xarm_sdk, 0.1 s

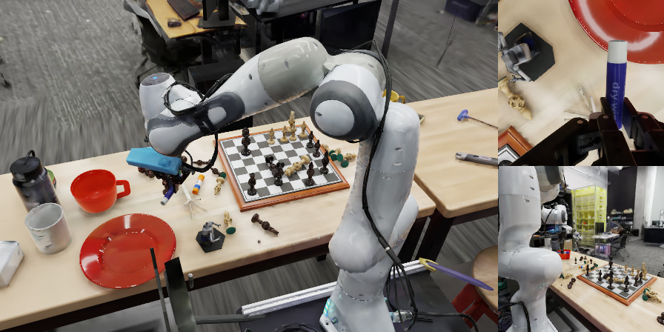R 391 389 145, -2 0 -100, 60 80 -1, 16. Camera -514 458 965, 73 -24 -64, -31 -95 0
arm.set_servo_cartesian([391.3, 389.5, 145.2, -179.3, -0.9, 142.9])
arm.set_gripper_position(154)

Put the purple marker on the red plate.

arm.set_servo_cartesian([380.0, 438.2, 133.2, -180.1, -0.1, 141.4])
arm.set_gripper_position(0)
